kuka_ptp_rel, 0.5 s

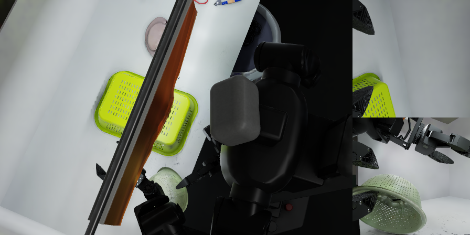R joints 21 -23 65 -111 -80 -20 13, 189 167 148, 66 75 -1, -1 0 -100, 40. L joints 7 45 -14 -139 52 40 24, 460 129 198, 83 -37 -42, -41 -91 0, 92. Camera 165 279 1669, 7 -22 -97, -96 -29 0

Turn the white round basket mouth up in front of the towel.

R: PTP_REL {A1 -4.82, A2 -6.19, A3 -0.78, A4 -7.39, A5 -4.61, A6 8.00, A7 -4.18}
R: GRIP(3.5)
